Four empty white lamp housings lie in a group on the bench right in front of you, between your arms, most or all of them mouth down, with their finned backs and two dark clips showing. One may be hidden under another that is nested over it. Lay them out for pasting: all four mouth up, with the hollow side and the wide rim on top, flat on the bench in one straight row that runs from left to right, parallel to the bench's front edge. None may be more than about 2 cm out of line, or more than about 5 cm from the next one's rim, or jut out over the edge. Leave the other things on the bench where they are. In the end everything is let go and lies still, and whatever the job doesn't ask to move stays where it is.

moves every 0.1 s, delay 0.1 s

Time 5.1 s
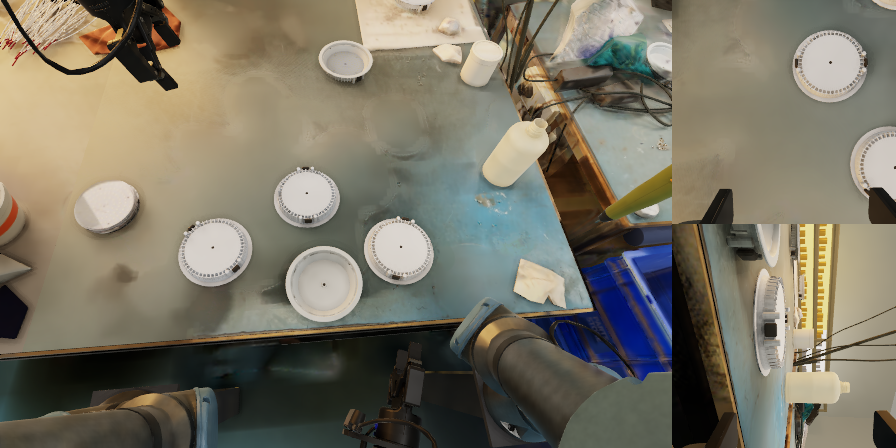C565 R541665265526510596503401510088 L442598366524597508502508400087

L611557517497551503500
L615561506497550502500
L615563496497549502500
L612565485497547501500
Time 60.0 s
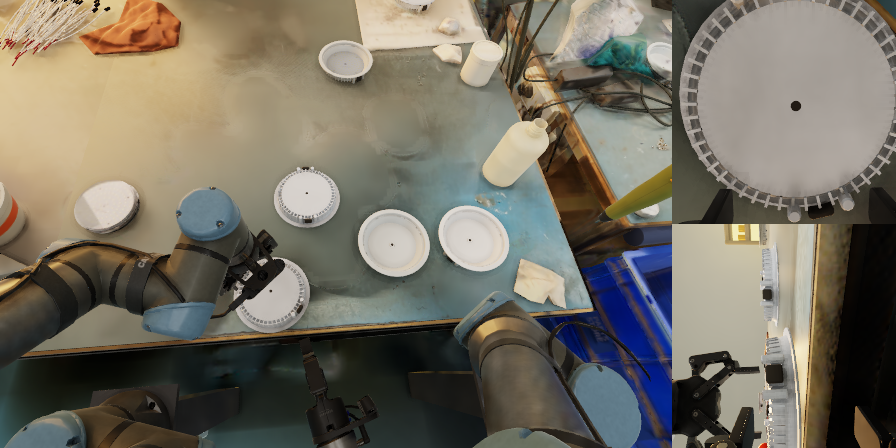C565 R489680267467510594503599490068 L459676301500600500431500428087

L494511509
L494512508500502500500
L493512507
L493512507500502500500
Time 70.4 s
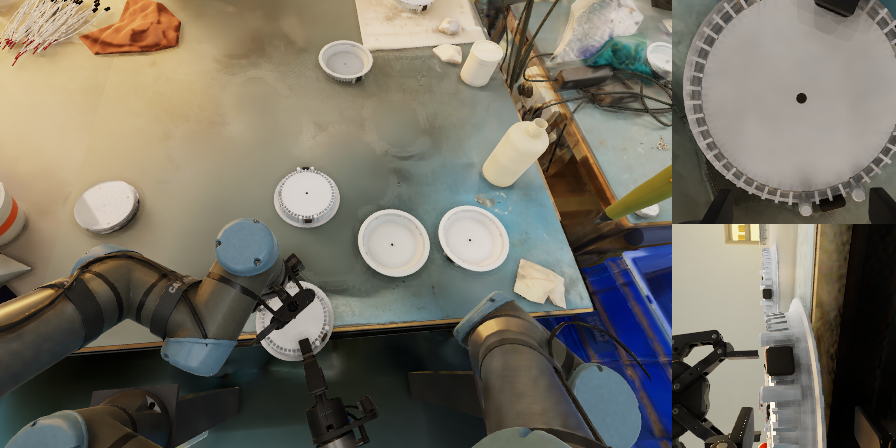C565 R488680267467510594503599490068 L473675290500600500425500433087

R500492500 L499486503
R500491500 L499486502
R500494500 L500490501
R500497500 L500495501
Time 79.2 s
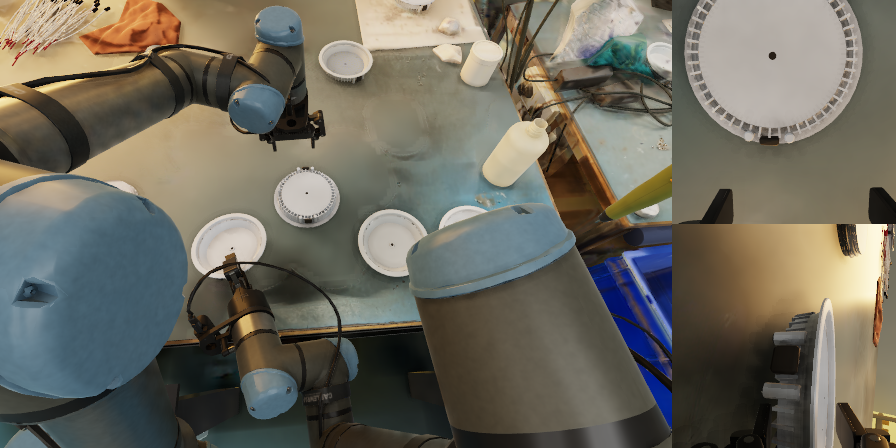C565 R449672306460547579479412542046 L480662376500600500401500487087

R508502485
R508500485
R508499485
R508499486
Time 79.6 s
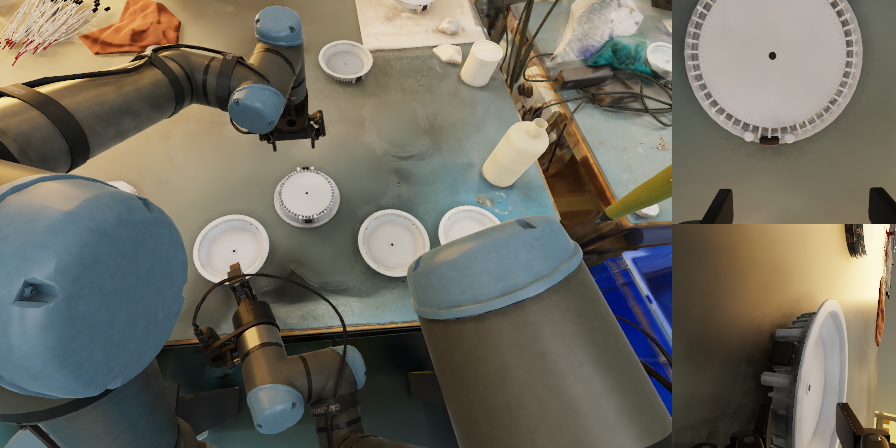C565 R452673301460547579479412542046 L480662376500600500401500487087

R507495487
R506492488
R509489493502503501500
R512490498505506501500
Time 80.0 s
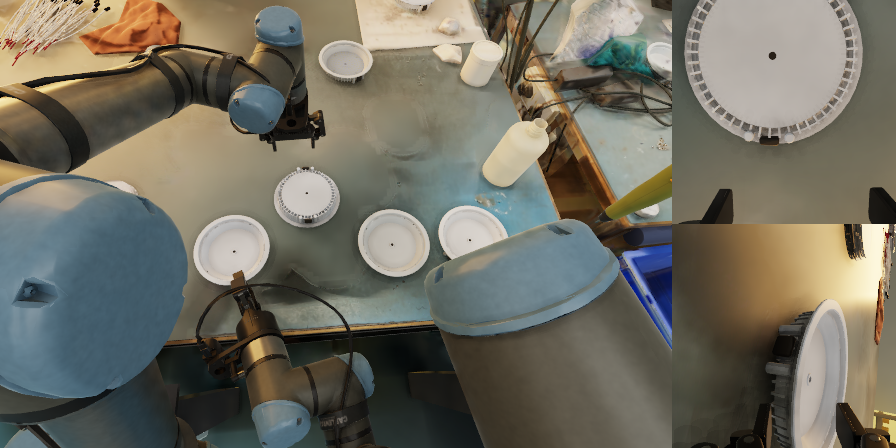C565 R454671296460547579479412542046 L480662376500600500401500487087

R512490501506508502500
R512490501506508502500
R513490501505509502500
R512490501505508502500
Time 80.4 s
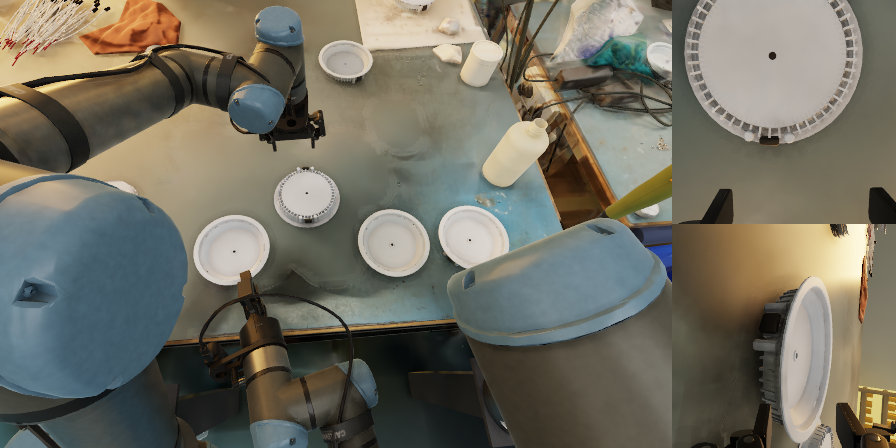C565 R459668296468540586484408537046 L480662376500600500401500487087

R512490501505508502500
R512490500506507502500
R512490500505507502500
R512490500505507502500
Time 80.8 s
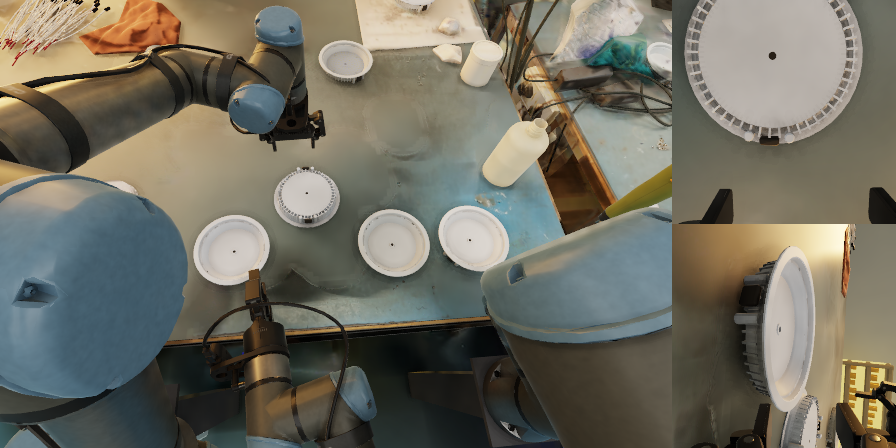C565 R464665297476533591489406532046 L480662376500600500401500487087

R512489501505507502500
R511489501505506502500
R511490501504506502500
R512490501504506502500
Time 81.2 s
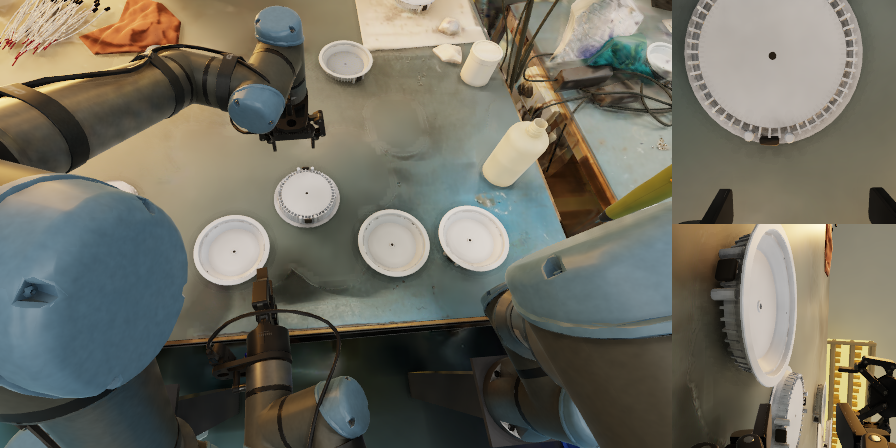C565 R468661297483527595494404526046 L480662376500600500401500487087

R512491500503506502500
R513491500503505501500
R513491500503505501500
R512490501503505501500
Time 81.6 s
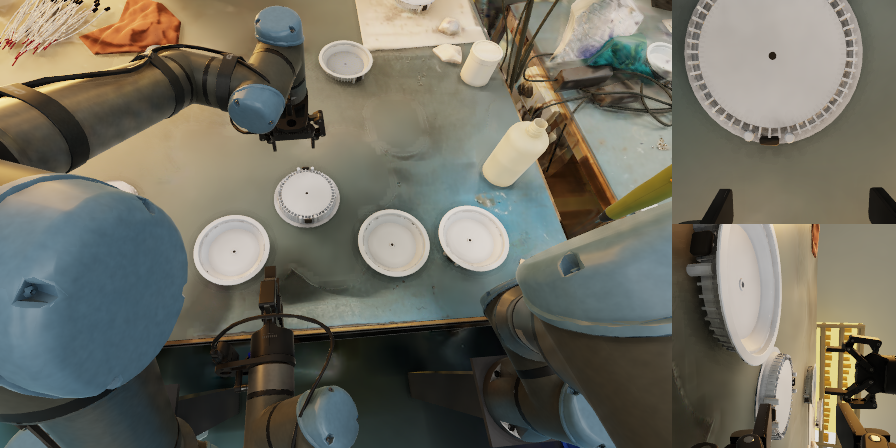C565 R473658297490522597497403522046 L480662376500600500401500487087

R507494500502503501500
R502497500
hold
hold
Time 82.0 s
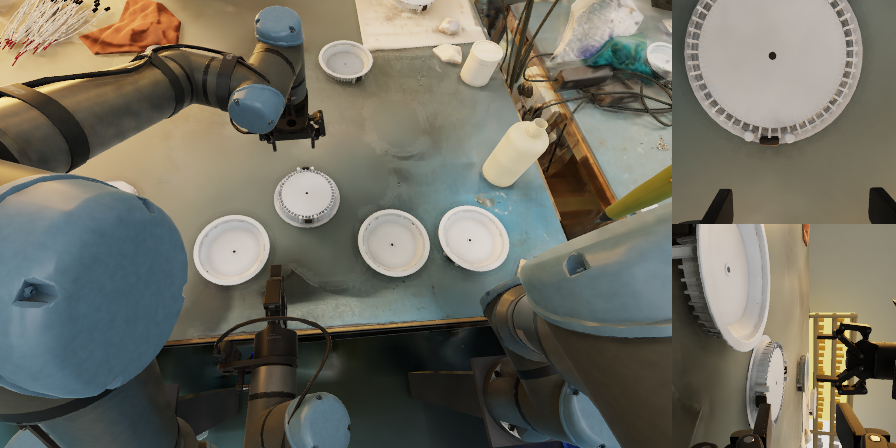C565 R475656297493520598498402520046 L480662376500600500401500487087

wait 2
R503506490
R512521465
R527536435500500499500
R544541419503500499500
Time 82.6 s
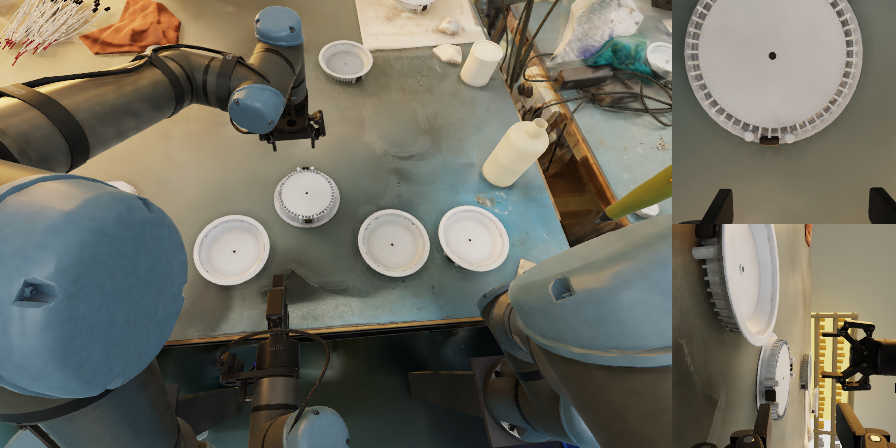C565 R477661290493520598498402520046 L480662376500600500401500487087

R554533421507500500500
R552521437509500501500
R537510460508500502500
R518503483504500501500
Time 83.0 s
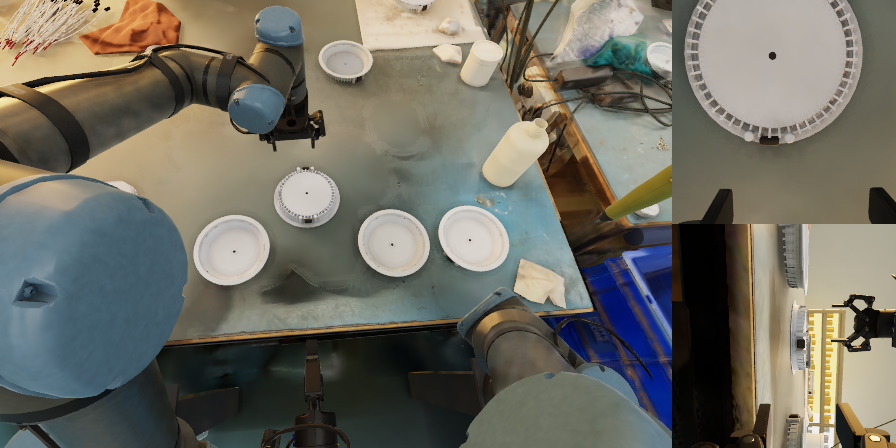C565 R495671263493512599498401512046 L480662376500600500401500487087

R505501496
hold
hold
hold
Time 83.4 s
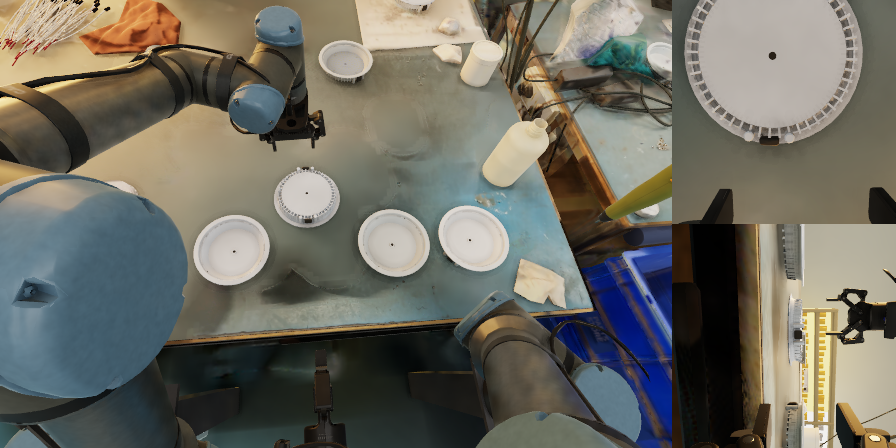C565 R497672260493510599499400510046 L480662376500600500401500487087

R501501500500500500522 L502505500
R502503501500500500522 L504510500
R502504501500500500521 L506515499
R501505500500500500509 L506516498
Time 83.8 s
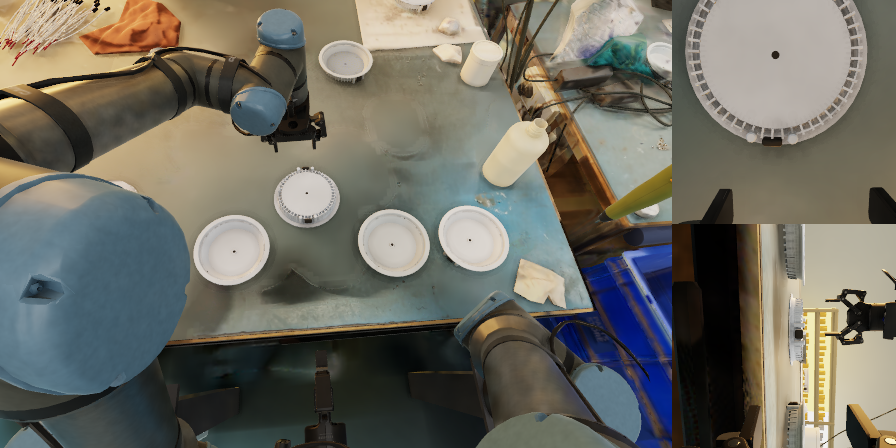C565 R498673261493510599499401510064 L481664377500600501401500487087

R501504500 L506516498
R501504500 L506515499
R501504500 L506516499
R501505500 L506516499
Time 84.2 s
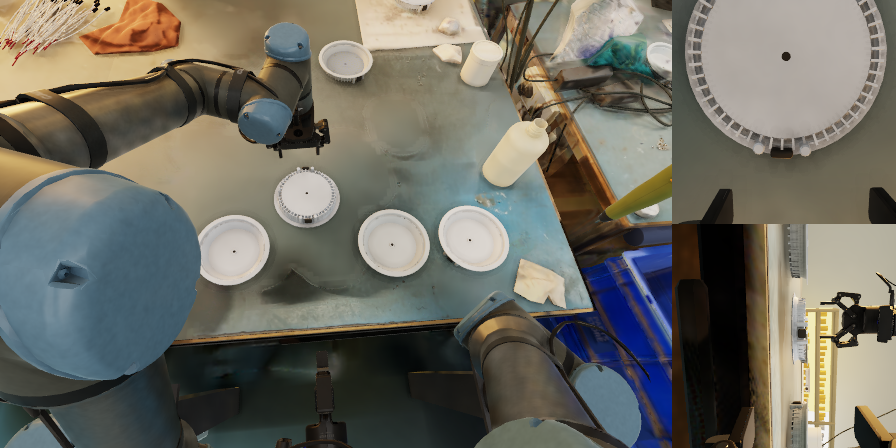C565 R498674261493510599499401510068 L483669376500600501401500487087

R501505500 L506516499
R502504500 L505515499
R502504500 L503516499
R501504500 L501517499
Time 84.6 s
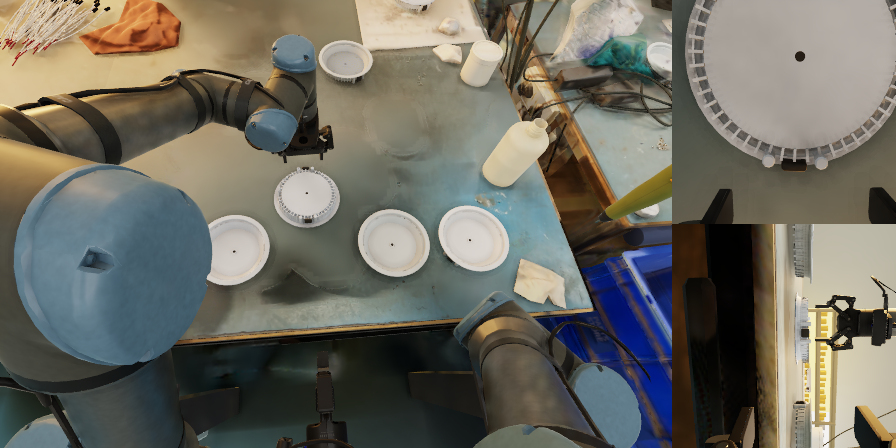C565 R498676261493510599499401510068 L485674376500600501401500487087

R501505500 L500518499
R501505500 L500518499
R501505500 L500518500
R501504500 L500517500
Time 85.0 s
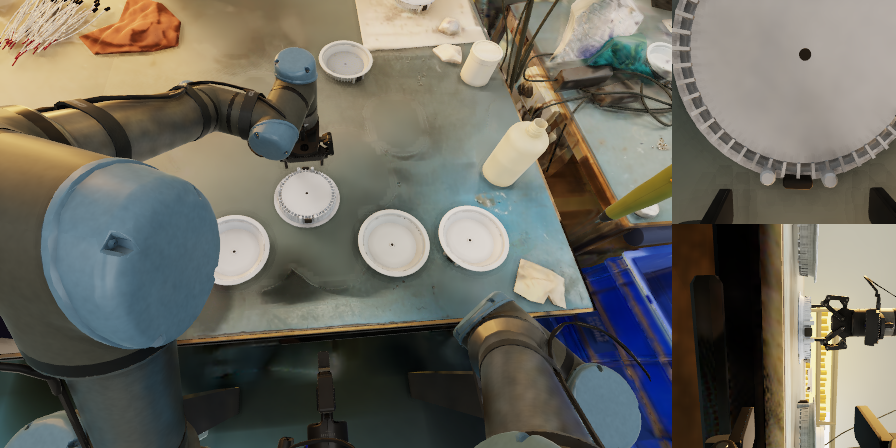C565 R498677261493510599499401510068 L485680376500600501401500487087

R501504501 L500510498
R500503502 L500503496
R500503503 L501499491
R500503504 L501497487
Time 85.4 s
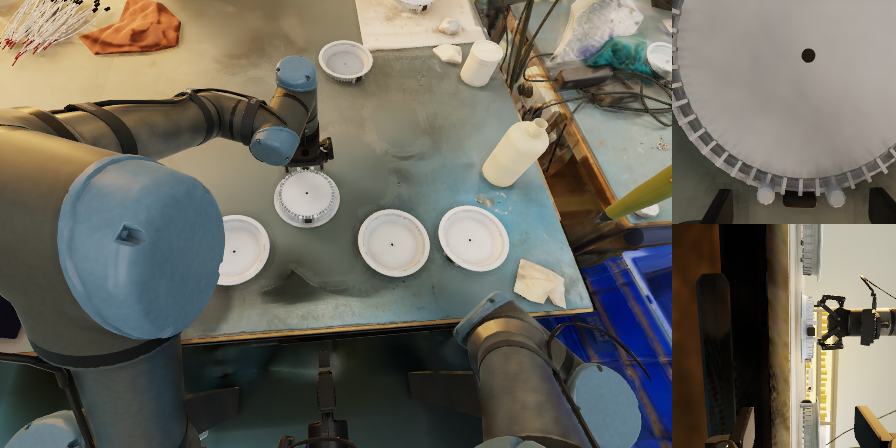C565 R499678261493510599499401510068 L485683375500600500401500487087

R500503504 L502497484
R500503504 L502496485
R500503504 L502497485
R500502504 L502497484
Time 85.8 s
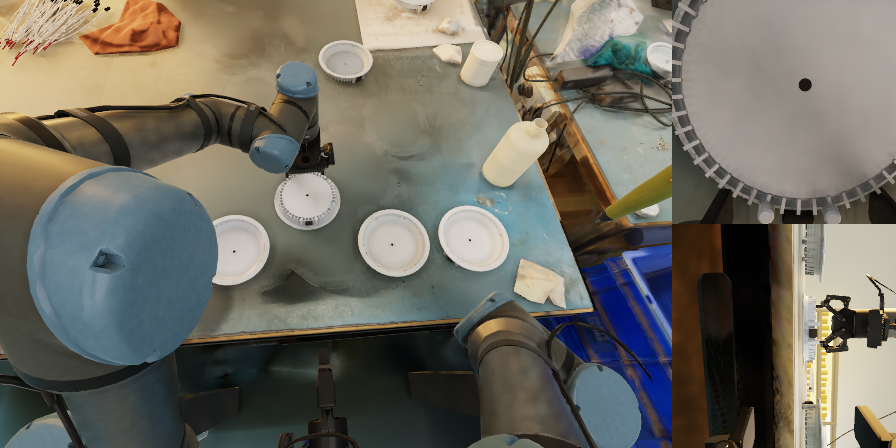C565 R499679262493510599499401510068 L486682369500600500401500487087

R499501504 L502497484
R499500504 L502497484
R500501505 L502497485
R500500505 L502497484
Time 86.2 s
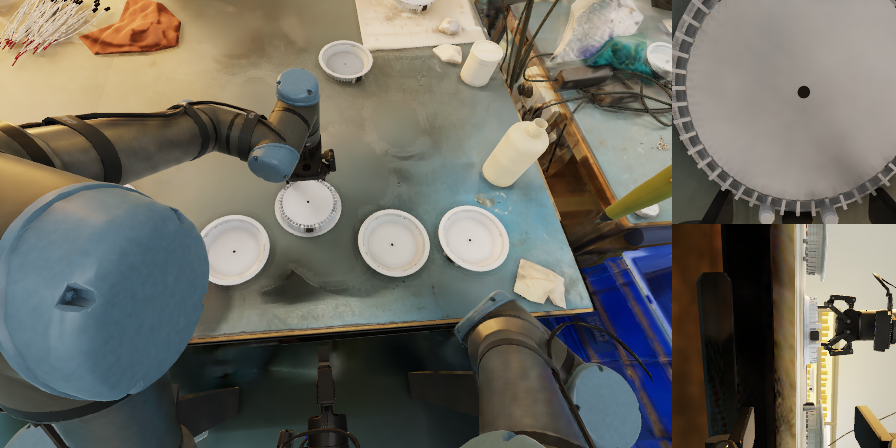C565 R498680263493510599499401510068 L487680364500600500401500487087

R500500505 L503497484
R499500504 L502497485
R500500503 L502499490
R499500503 L501499491
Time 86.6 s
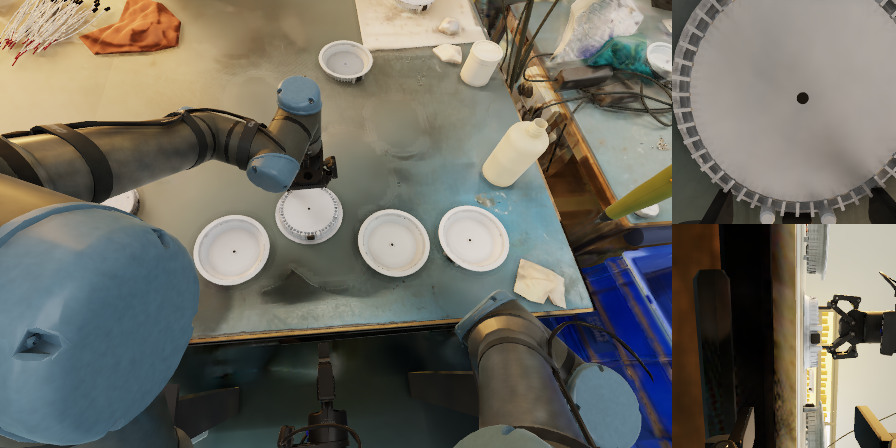C565 R498680265493510599499401510068 L487679358500600500401500487087

R500500503 L502499491
R499500503 L501498489
R500499503 L501498490
R499499503 L501498491
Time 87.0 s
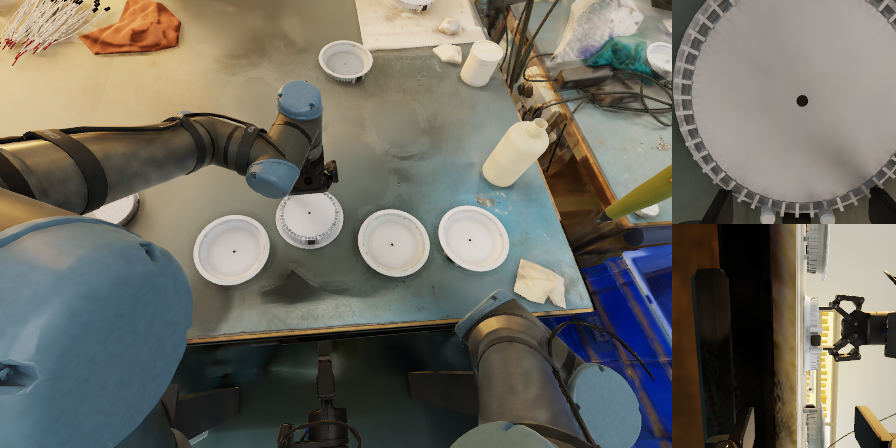C565 R498680266493510599499401510068 L488679355500600500401500487087

R500499503 L502499491
R499500502 L502499493
L501500495
L500500495
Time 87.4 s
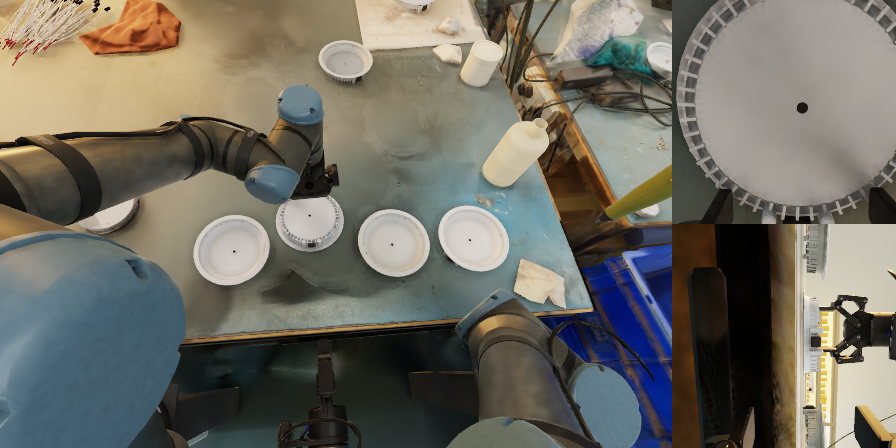C565 R498680267493510599499400510068 L488678352500600501401500487087

L500500495
L501500494
L501499495
L501499495
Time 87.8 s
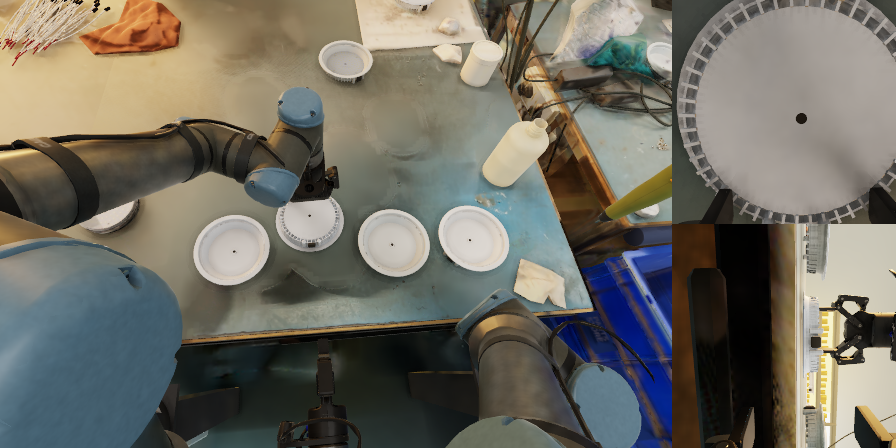C565 R498680267493510599499401510068 L488678350500600500401500487087

L501499496
L501500496
L500500497
L500499499
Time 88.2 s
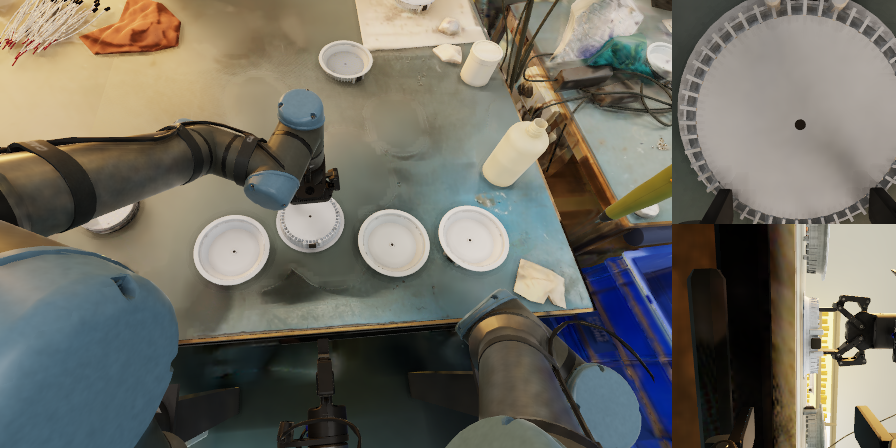C565 R498680267493510599499401510068 L489678349500600500401500487087

L500499500
L500498501
L500497502
L500496502
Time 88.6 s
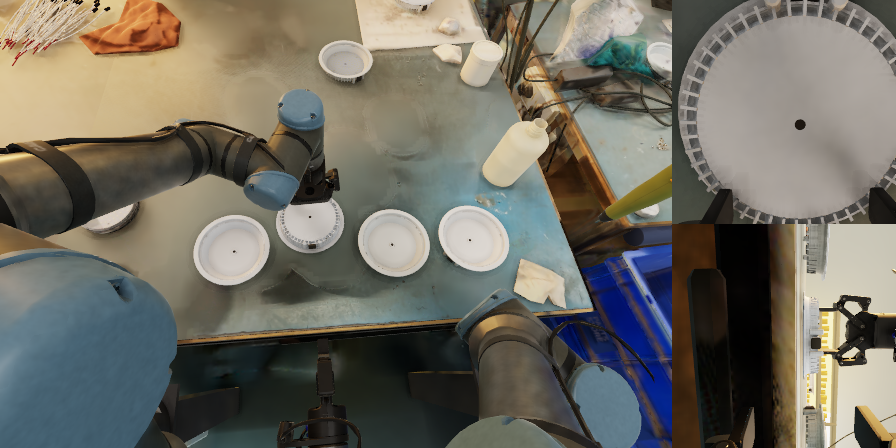C565 R498680267493510599499401510068 L489677349500600500401500487087

L500497502
L500497502
L500497502
L499497502
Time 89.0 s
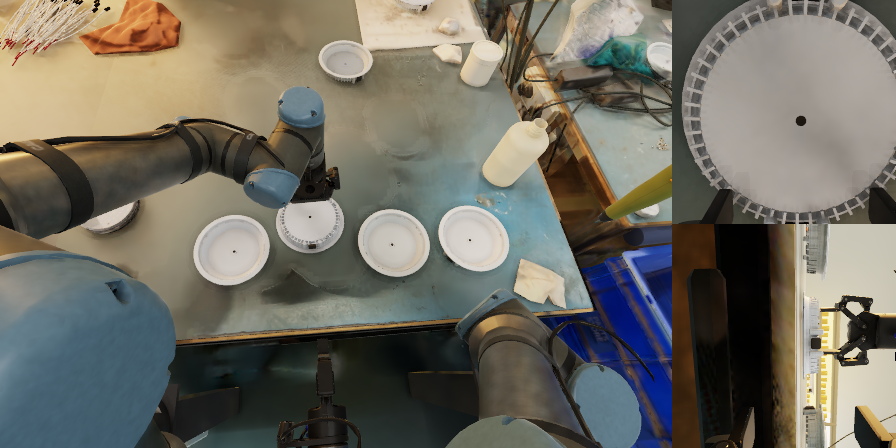C565 R498680267493510599499401510068 L489676349500600500401500487087

L499497502
L499497502
L500498501
hold
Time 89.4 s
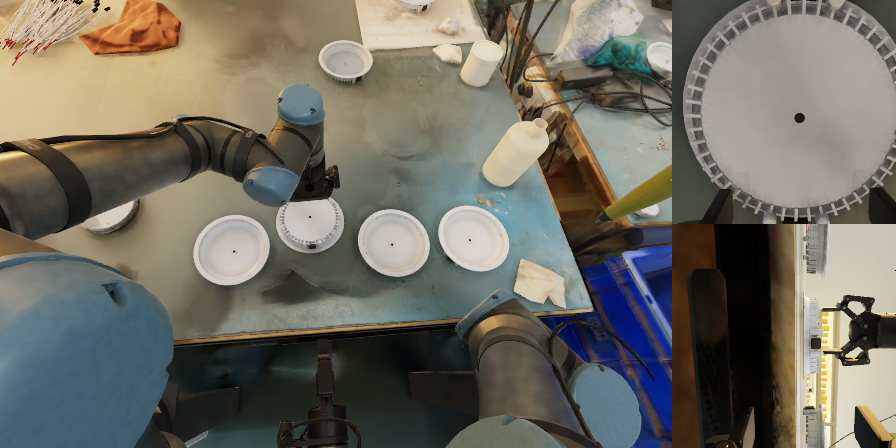C565 R498680267493510599499401510068 L488675350500600500401500487087

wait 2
L500503505
L499507509
L499510512
L499511511
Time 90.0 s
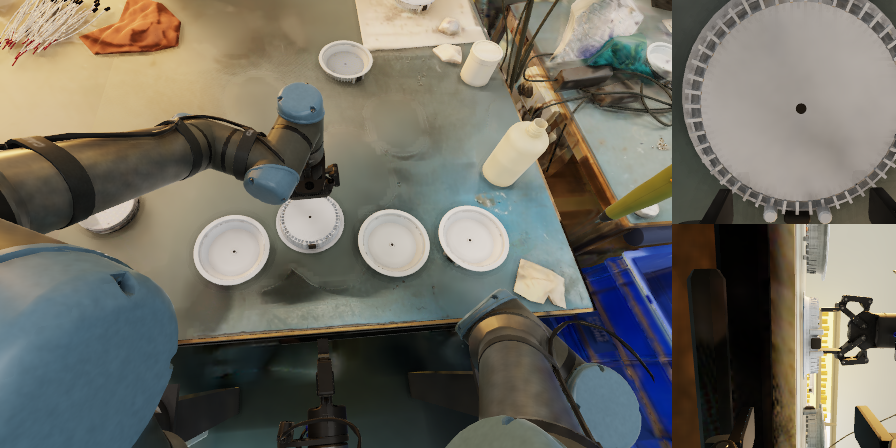C565 R498680267493510599499401510068 L488677352500600501401500487087

L499512511
L498513511499501500500
L498511511
L499510511
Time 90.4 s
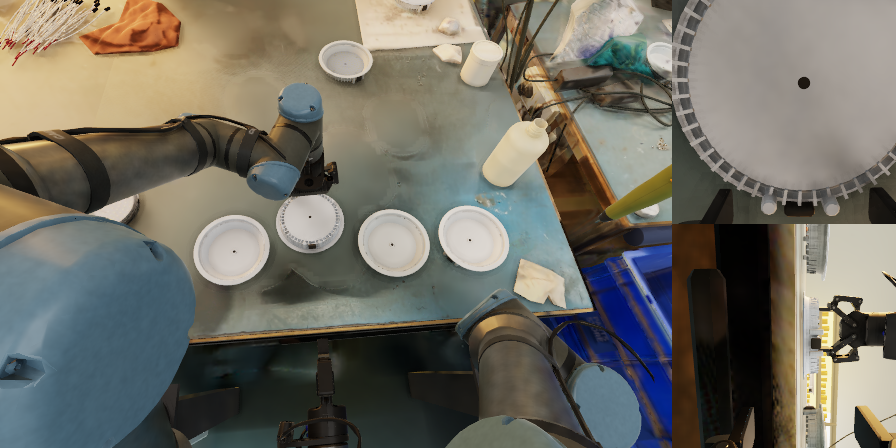C565 R498680267493510599499401510068 L488680356500600500401500488087

L499511510
L500507505
L500501499
L501497492
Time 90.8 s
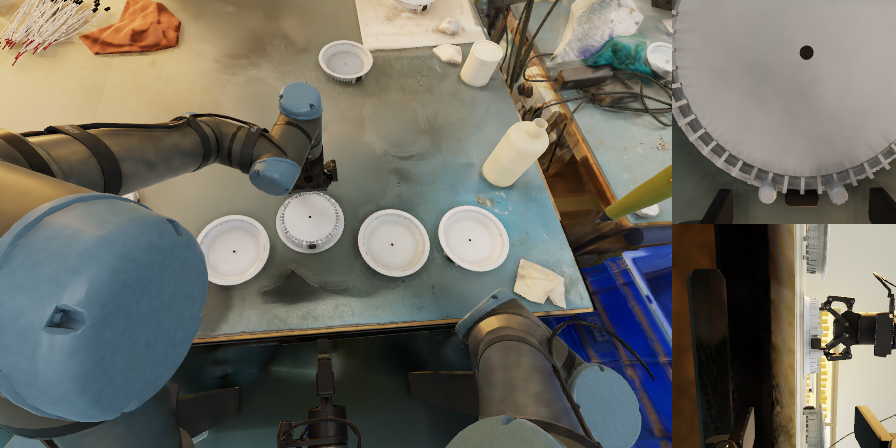C565 R498680267493510599499401510068 L488683359500600500401500488087

L502497486
L502498484
L502498484
L502498484
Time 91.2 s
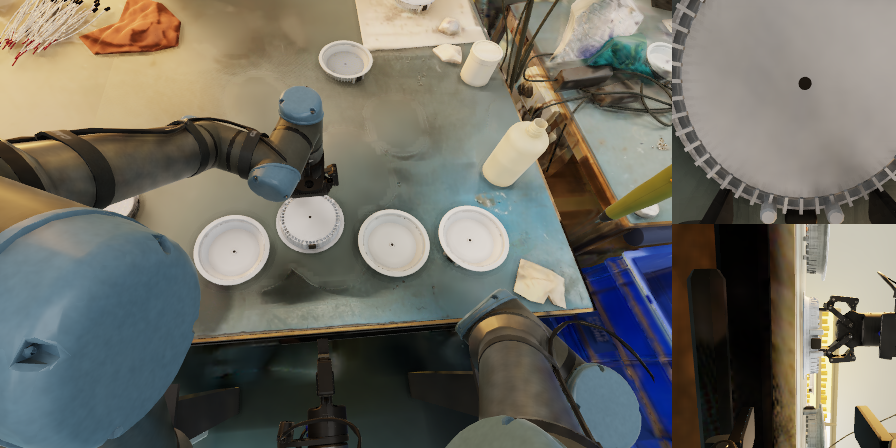C565 R498680267493510599499401510068 L488682354500600500401500488087

L502498483
L503498483
L502498484
L503498483
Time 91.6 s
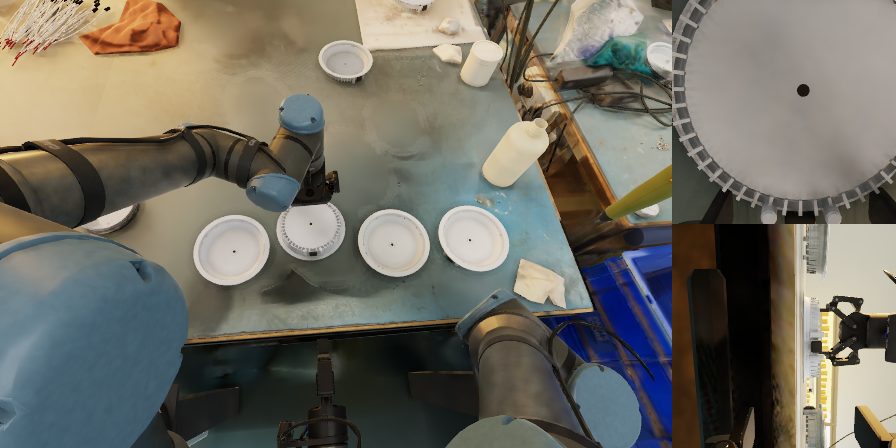C565 R498680267493510599499401510068 L489681349500600500401500488087

L502498483
L503497483
L502497484
L502498485
